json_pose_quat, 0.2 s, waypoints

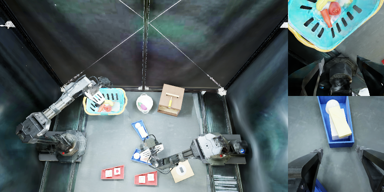R 36 -25 31, 74 33 -59, 39 -92 -2, 61. L 210 284 254, -2 2 -100, -66 -75 0, 62. Camera -222 7 1252, 43 -1 -90, 1 -100 2
{"right": {"position": [0.036, -0.025, 0.031], "rotation": [0.098, -0.873, -0.174, -0.445], "gripper": 0.061}, "left": {"position": [0.210, 0.284, 0.254], "rotation": [0.004, -0.937, 0.350, 0.012], "gripper": 0.062}}

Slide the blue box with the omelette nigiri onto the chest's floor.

{"right": {"position": [0.036, -0.029, 0.022], "rotation": [0.088, -0.876, -0.179, -0.440], "gripper": 0.062}, "left": {"position": [0.209, 0.284, 0.254], "rotation": [0.006, -0.936, 0.351, 0.013]}}
